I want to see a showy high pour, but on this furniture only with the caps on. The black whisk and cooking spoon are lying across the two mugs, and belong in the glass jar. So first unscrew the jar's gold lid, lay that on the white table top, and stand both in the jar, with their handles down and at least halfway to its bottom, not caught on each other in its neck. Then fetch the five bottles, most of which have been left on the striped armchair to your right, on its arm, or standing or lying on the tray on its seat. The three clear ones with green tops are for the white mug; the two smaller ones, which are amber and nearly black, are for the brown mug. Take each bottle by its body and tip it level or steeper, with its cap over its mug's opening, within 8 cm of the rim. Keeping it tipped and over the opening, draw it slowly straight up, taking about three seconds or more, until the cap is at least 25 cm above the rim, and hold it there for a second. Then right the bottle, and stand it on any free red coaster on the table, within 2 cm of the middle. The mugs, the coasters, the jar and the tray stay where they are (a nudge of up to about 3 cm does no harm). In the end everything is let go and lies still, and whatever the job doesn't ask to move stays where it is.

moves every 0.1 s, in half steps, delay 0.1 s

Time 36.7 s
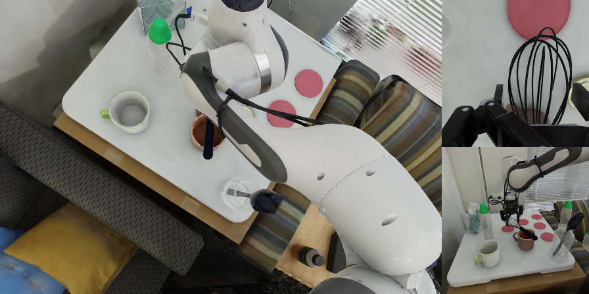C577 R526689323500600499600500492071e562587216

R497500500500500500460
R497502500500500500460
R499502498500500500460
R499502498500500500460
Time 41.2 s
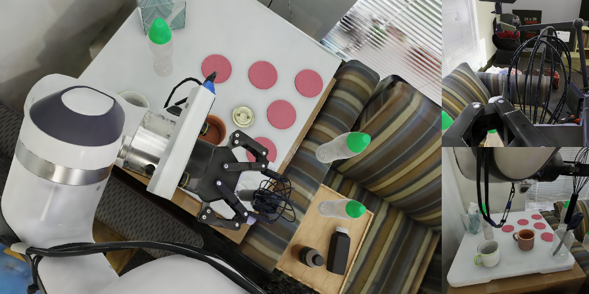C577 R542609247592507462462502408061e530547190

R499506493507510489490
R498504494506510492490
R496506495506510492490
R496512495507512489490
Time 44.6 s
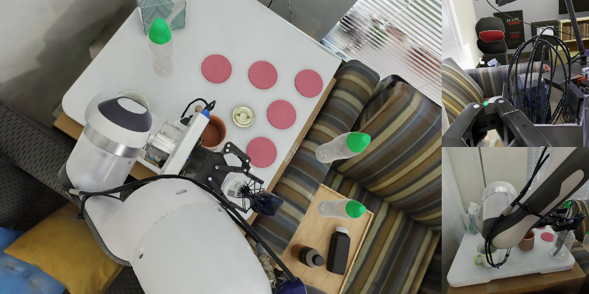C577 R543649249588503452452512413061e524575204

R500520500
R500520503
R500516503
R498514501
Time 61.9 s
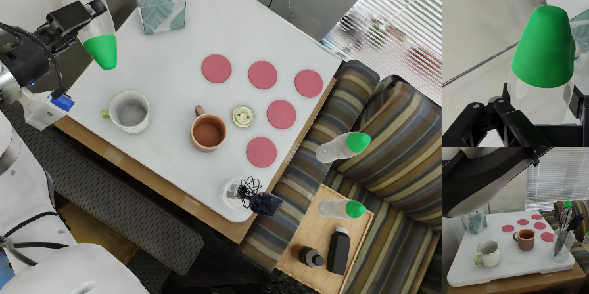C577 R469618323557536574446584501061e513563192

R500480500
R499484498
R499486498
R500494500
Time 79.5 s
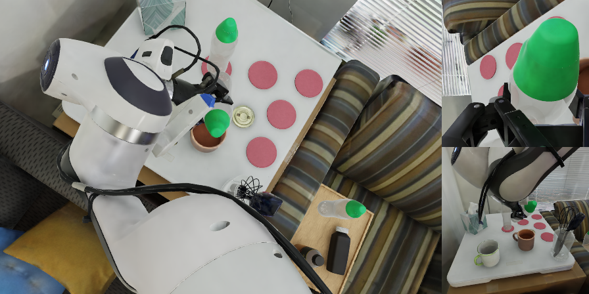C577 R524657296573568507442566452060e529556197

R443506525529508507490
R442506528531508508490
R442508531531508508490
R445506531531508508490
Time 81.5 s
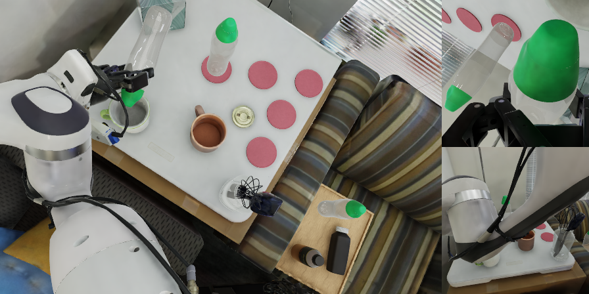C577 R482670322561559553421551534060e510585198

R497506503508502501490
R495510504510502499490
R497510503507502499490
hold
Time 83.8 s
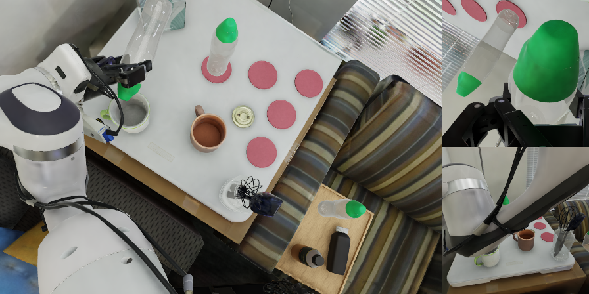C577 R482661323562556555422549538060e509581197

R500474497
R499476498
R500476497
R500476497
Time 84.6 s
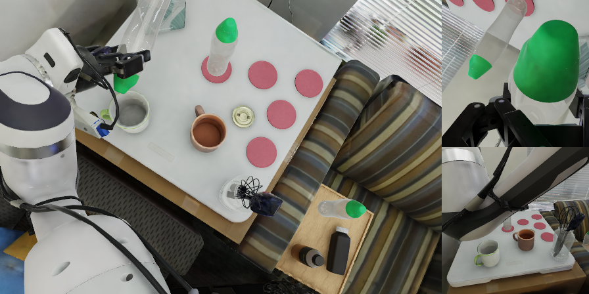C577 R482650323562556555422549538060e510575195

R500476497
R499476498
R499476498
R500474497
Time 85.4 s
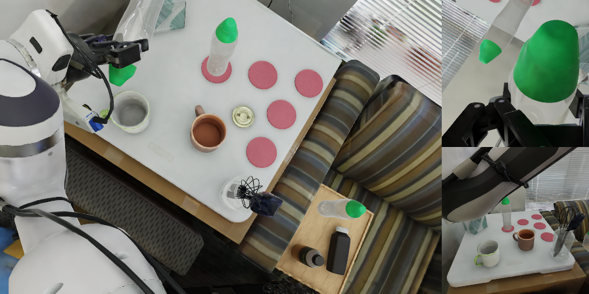C577 R482639323562556555422549538060e511570194

R499474498
R499476498
R500476497
R499476498
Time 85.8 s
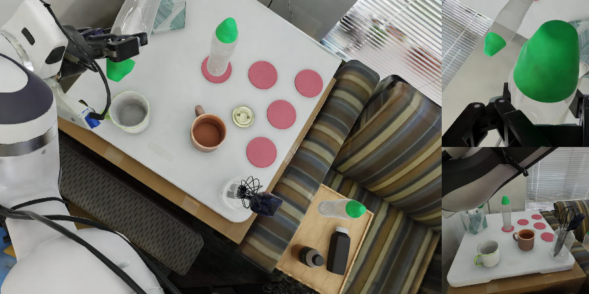C577 R482633323562556555422549538060e512567193

R497474497
R497474497
R499474498
R500474500
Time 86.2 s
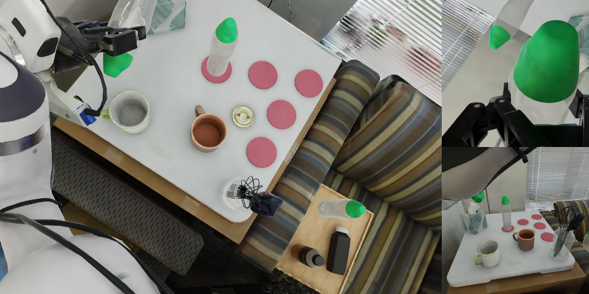C577 R481628323562556555422549538060e512565192

R500476500
R499476498
R499476498
R499474498
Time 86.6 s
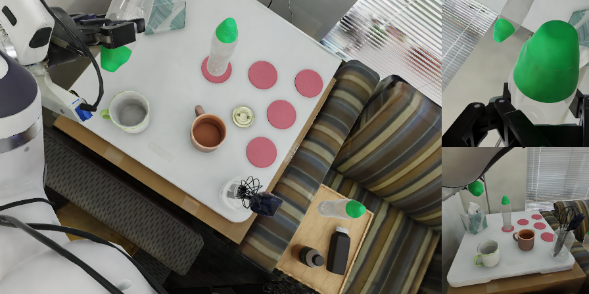C577 R481622323562556555422549538060e513564192

R499474498
R499478498
R499480498
R499484498
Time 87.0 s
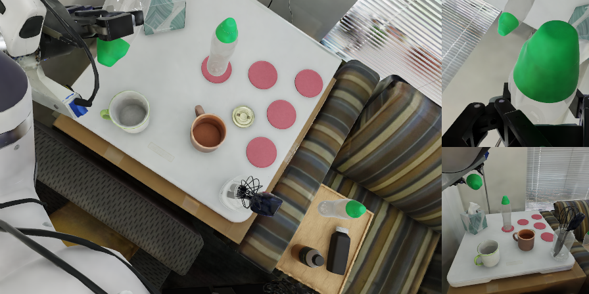C577 R481617323562556555422549538060e513562191

R499486498
R499494498
hold
hold
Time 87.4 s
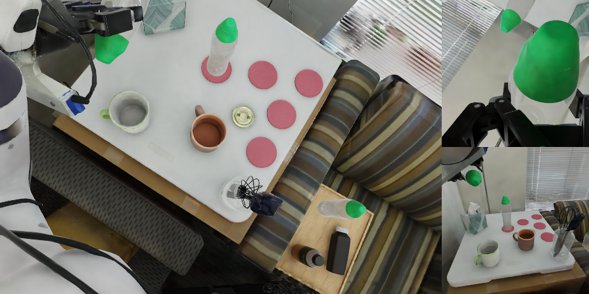C577 R481614323562556555422549538060e513562191

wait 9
R511504504499498498490
R522506505495494497490
R544512512488490492490
R558512513484488487490
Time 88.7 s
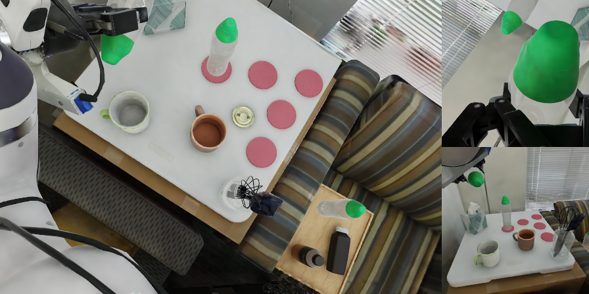C577 R484616324562557554422552534060e515561191

R563516515483488486490
R561518514481488484490
R560514512481488484490
R561514514480488486490
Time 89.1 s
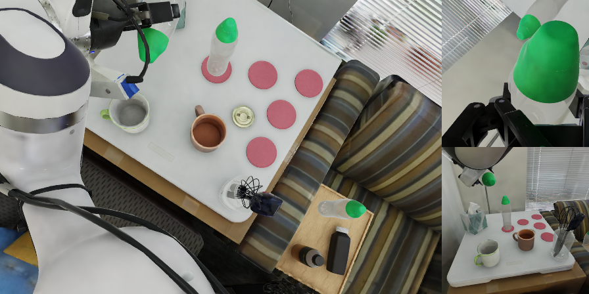C577 R497619327564557552426564520060e520557193

R561516514479488484490
R561516514479488484490
R558514513479488484490
R560516515479488484490
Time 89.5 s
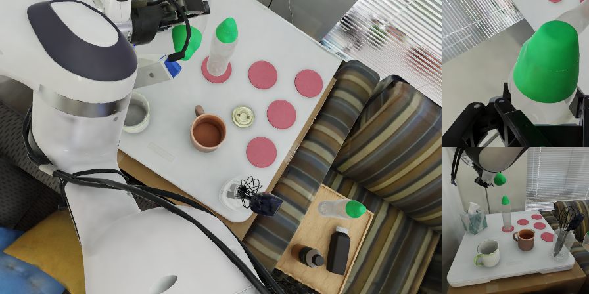C577 R510623330566558548433574503060e524557195

R561514517479488481490
R560516518479486481490
R558516516479486484490
R561514517479484484490
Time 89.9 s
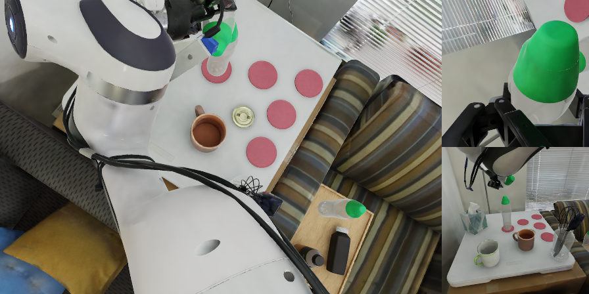C577 R523626333570556544444581484060e528558198

R563514515479484484490
R561516514479484484490
R558514513476482484490
R560514515476482484490
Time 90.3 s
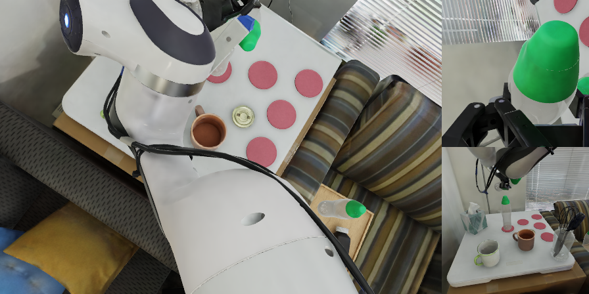C577 R536630336571556543457583464060e532558200

R561518514476480484490
R563520512476480484490
R560520509476480484490
R562520508476480484490
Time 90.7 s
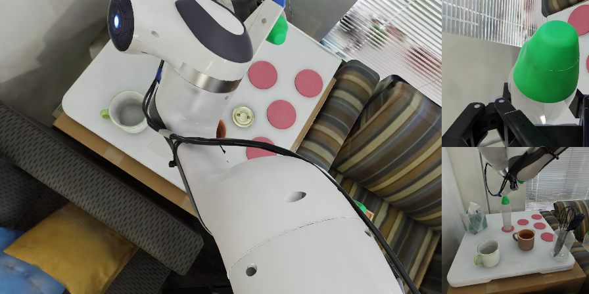C577 R549634338572555542473578444060e537558202

R559522508476478484490
R560524507476478484490
R561524504474478485490
R559524502474478485490
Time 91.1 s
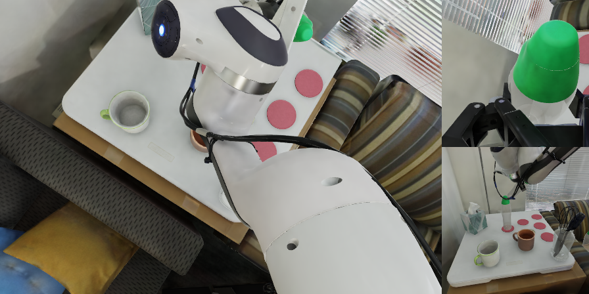C577 R562638340572555543492568427060e542558203

R559524502474478485490
R559524502474478485490
R557528502474478485490
R555530500474478485490
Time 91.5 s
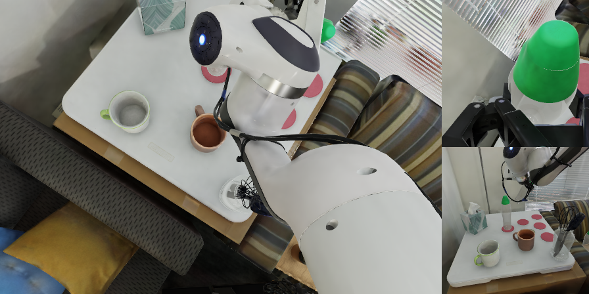C577 R574644340571555543511552415060e548558205

R556532498474476485490
R556530498476476487490
R557532499476478487490e515508506
R556534498474478485490e512514508
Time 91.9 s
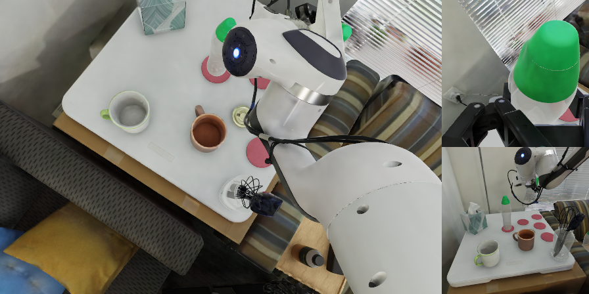C577 R586650340570556545531533411060e553560206

R550538497476480487490
R550538497477480485490
R551542499478480487490
R543544501481482490490
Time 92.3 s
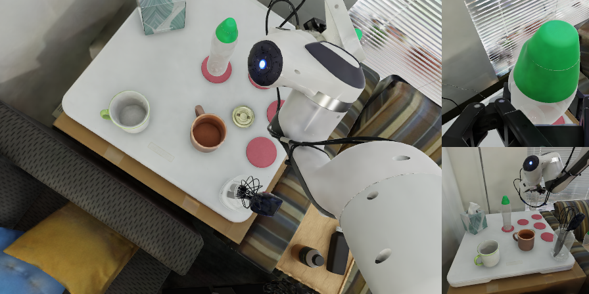C577 R597658339569557544546512412060e556563208

R523528499489490493490
R511522501493494495490
R507524499495494497490
R513532500495496497490
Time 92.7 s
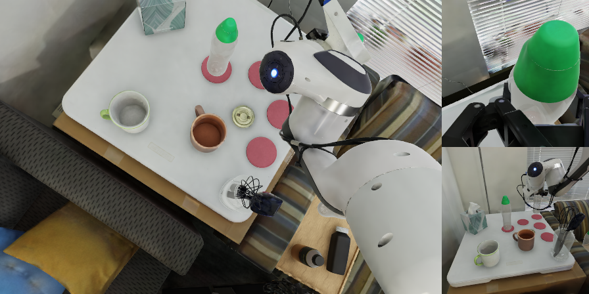C577 R602665338568558545553503415060e559566210

R511524501
R504514502
R498512501
R500514500
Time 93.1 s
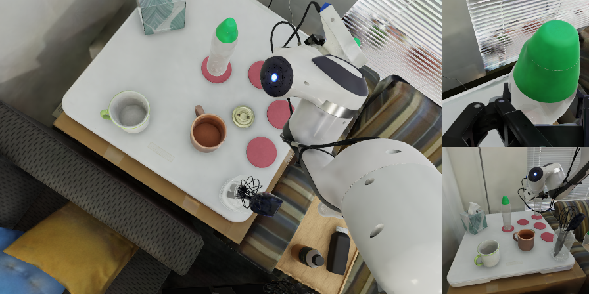C577 R604669338569558544554500416060e559570211

R501516502
R501510502
R501506502
R500508500
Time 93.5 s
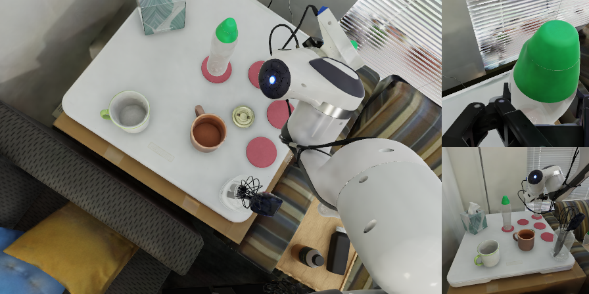C577 R604672338569558544554500416060e559572212

R500506500
hold
R499504498
R499504498
R499504498
R499504498
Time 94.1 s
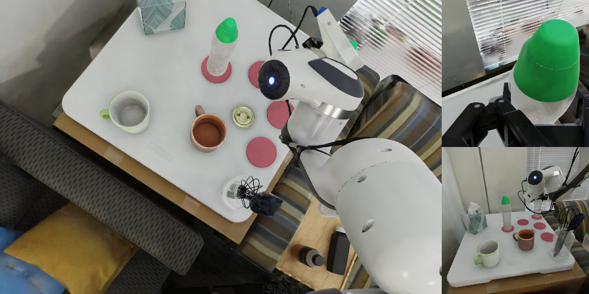C577 R604672339569557544554500416060e559572212

hold
hold
R497502500500498500527
R496502498500498500527
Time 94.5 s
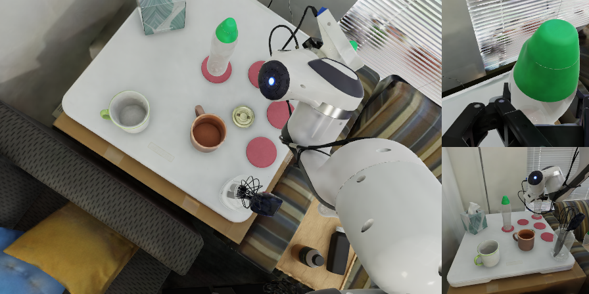C577 R604672339569557545554500416060e559572212

R497502497500500500527
R502498499499500498521
R501494502499500498512
hold
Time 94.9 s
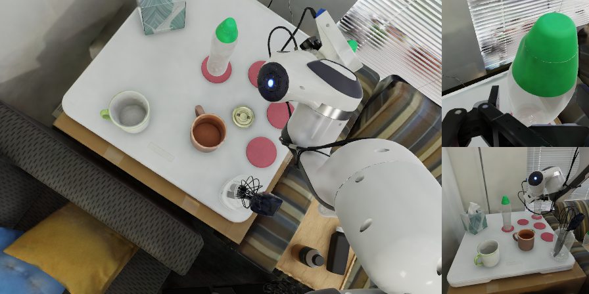C577 R603673338568557545555500416086e559572212

hold
hold
R492492494
R484484487
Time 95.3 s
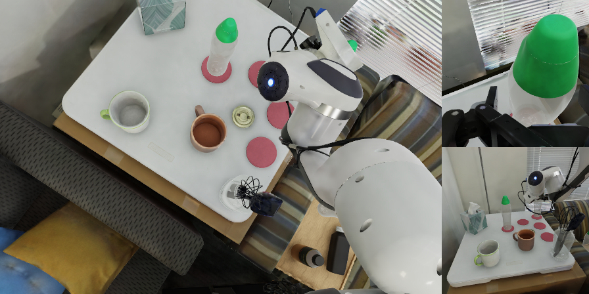C577 R603673338568557545555500416088e559571212

R467468476
R456460469
R457464455500514500500
R466474447498526501500
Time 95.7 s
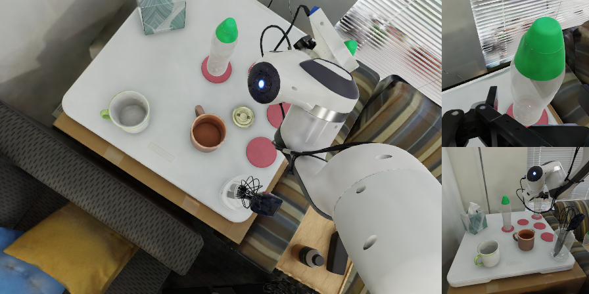C577 R596666334569558544554500416088e555564209

R480496439494534502500
R490506435493536504500
R506518432491538505500
R507522437491536505500
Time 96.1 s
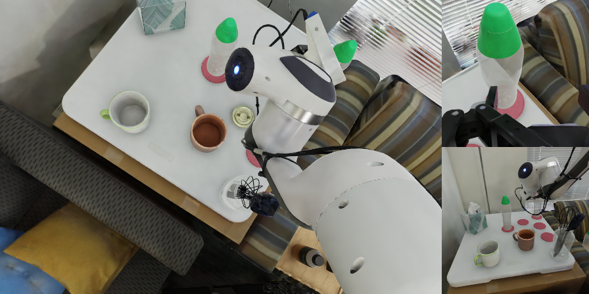C577 R593666321576560524531497405088e551561207

R512526443493534504500
R515532446494534502500
R521534448494532502500
R521534451494532502500
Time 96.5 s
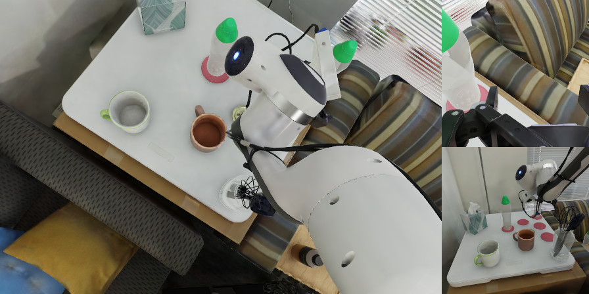C577 R595671308578562501507492401088e551563208

R524534454495530504500
R525536455497528503500
R528538456498526501500
R531540456497526500500
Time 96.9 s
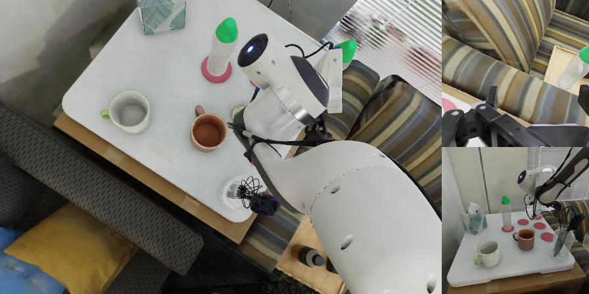C577 R601678297575564482486489402088e554568210

R530540459498526501500
R532540463500524500500
R533538462500522500500
R533540462500522497500
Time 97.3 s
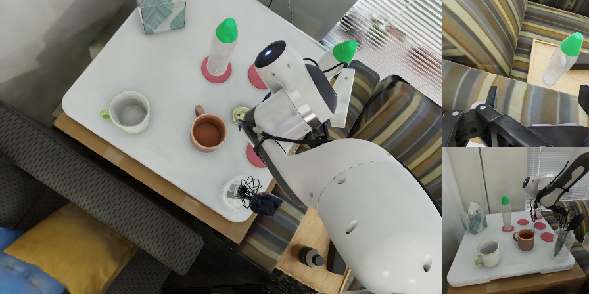C577 R607686288570564468468488406088e557573212

R533540462502524496500
R534540463502524496500
R532540463502524496500
R532540463503524495500
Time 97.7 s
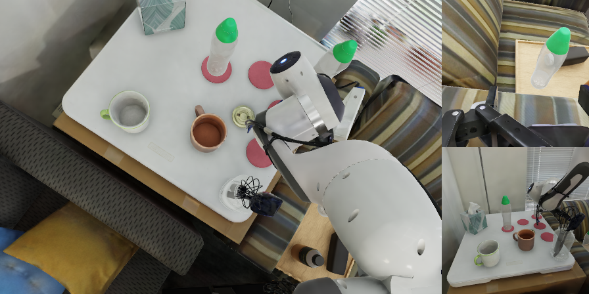C577 R614695279565562456452489413088e561578214

R530540461503524495500
R532540460503524495500
R530540459505524493500
R530540459505526493500
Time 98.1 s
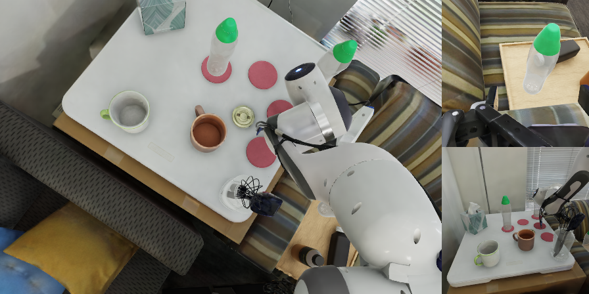C577 R620703270559561447437493423088e565584215

R528540458505526493500
R526538462503524495500
R518524477503514497500
R511518483503512497500
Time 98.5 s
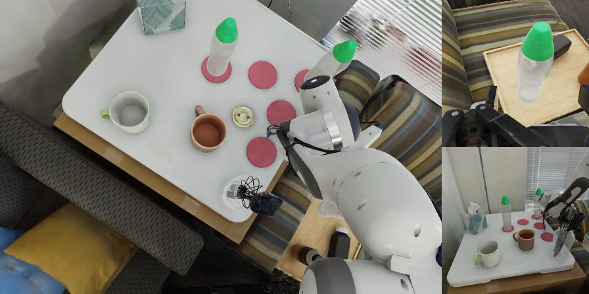C577 R625711261551560439425497434088e569589215

R510516484503512497500
R515520477502514499500
R517520483502510499500
R509512492502508499500
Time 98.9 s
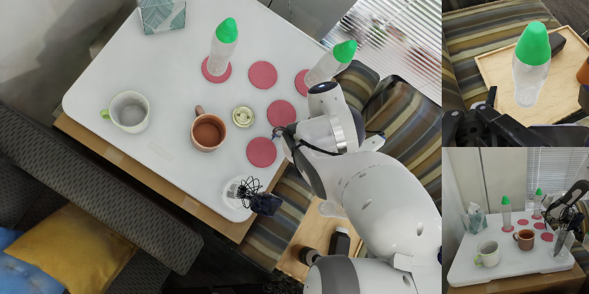C577 R627714257546560435419499441088e571592215

R506508495500506497500
R505508493500506497500
R509510492502506499500
R508510491500506500500
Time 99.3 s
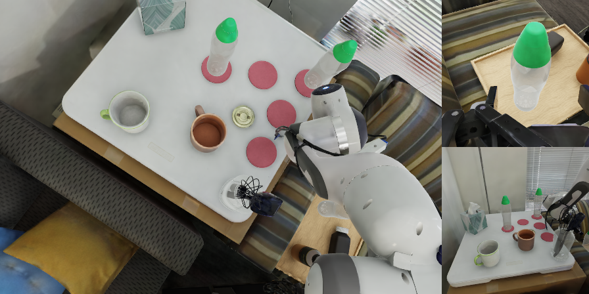C577 R628716255544560433416500445088e573594215

R509512492500506500500
R506510495
R503504500
hold
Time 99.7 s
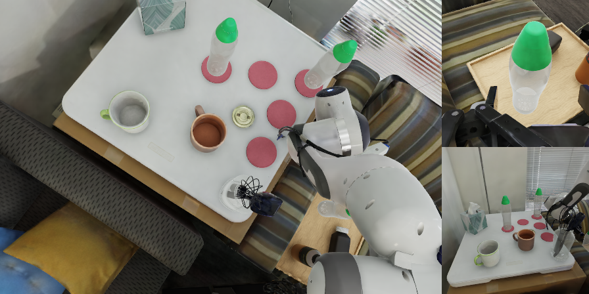C577 R630718253542560432415499448088e574596215

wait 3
R505506493
R508512485
R517526470
R522534464
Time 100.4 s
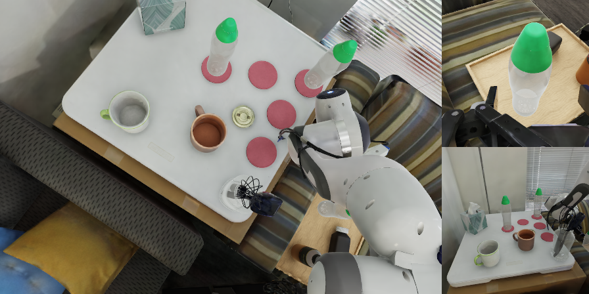C577 R631719251542560431415500448088e574595215

R516526473
R513520481
R511518483
R515522477
